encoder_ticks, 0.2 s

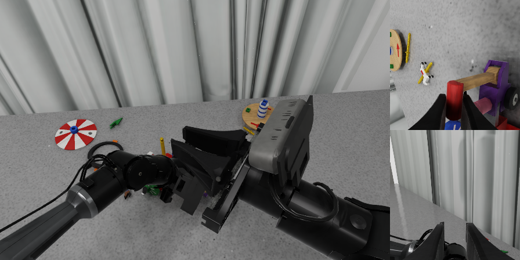R joints 52 58 -74 1 18 0, 207 -42 399, 60 80 2, 80 -60 -5, 19. L joints -42 106 -91 -18 35 103, 361 -71 97, 41 -60 -69, -52 47 -71, 12. Camera 2 -30 654, 66 -7 -75, -10 -99 0
2637,2705,1212,2059,2252,2043,19,1574,3256,1013,1847,2447,3224,12

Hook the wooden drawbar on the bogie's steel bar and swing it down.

2637,2705,1212,2059,2252,2043,19,1574,3256,1013,1847,2447,3224,0
